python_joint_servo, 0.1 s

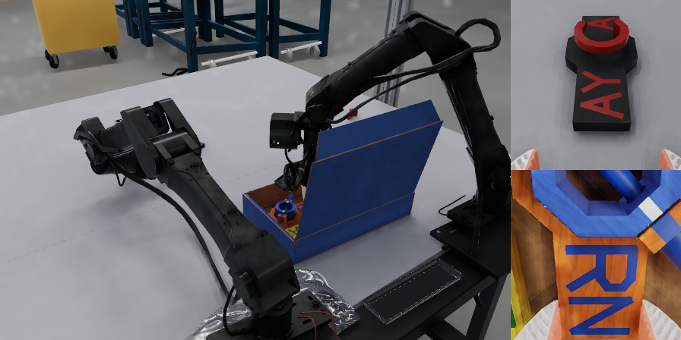R joints 51 119 79 -50 0 -35, 243 -2 21, 0 0 -100, 100 -9 0, 39. L joints 11 158 126 -25 61 52, 605 220 34, 38 -82 -42, -91 -42 -1, 63. Camera -404 589 625, 71 -48 -51, -56 -83 0
right.servo_j([0.887, 2.081, 1.386, -0.870, 0.004, -0.612])
right.gripper.move(0.039)
left.servo_j([0.185, 2.752, 2.196, -0.428, 1.057, 0.915])
left.gripper.move(0.063)

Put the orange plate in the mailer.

right.servo_j([0.887, 2.090, 1.388, -0.872, 0.005, -0.605])
right.gripper.move(0.028)
left.gripper.move(0.062)
